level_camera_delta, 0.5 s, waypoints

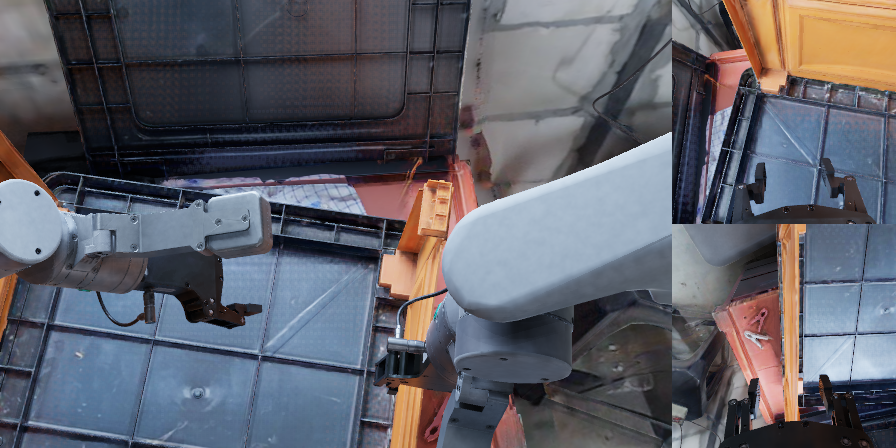R 79 654 183, -6 100 8, -99 -6 11, 56. L -89 705 301, 59 78 21, 12 18 -98, 54. Camera 914, 0 89 45, 100 0 0

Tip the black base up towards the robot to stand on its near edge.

R570505601505498552501 L494532558502507531501
